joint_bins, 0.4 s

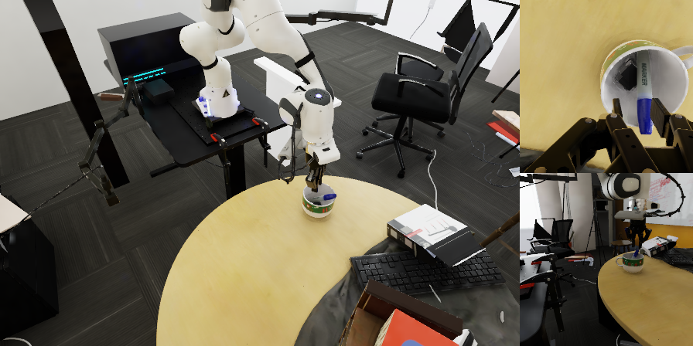R joints -10 33 10 -115 -3 152 -27, 621 16 150, 6 7 -100, -43 90 4, 36. Camera 1113 -566 916, -59 42 -69, 58 82 0

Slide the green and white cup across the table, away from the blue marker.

130 136 124 143 125 116 129 104
